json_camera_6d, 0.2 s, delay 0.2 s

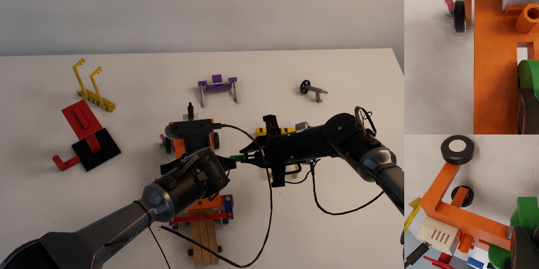R 97 46 781, -66 19 72, 9 98 -18, 14. L -12 61 771, -7 2 100, 99 -8 7, 12. Camera 813, 0 -54 -84
{"right": {"position": [0.097, 0.046, 0.781], "rotation": [0.742, 0.049, 0.669, 0.093, 0.980, -0.176], "gripper": 0.014}, "left": {"position": [-0.012, 0.061, 0.771], "rotation": [-0.084, -0.996, 0.015, 0.994, -0.083, 0.068], "gripper": 0.012}}

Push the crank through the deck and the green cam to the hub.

{"right": {"position": [0.085, 0.048, 0.780], "rotation": [0.744, 0.053, 0.666, 0.087, 0.981, -0.176], "gripper": 0.000}, "left": {"position": [-0.013, 0.061, 0.772], "rotation": [-0.086, -0.996, 0.017, 0.994, -0.085, 0.071], "gripper": 0.000}}
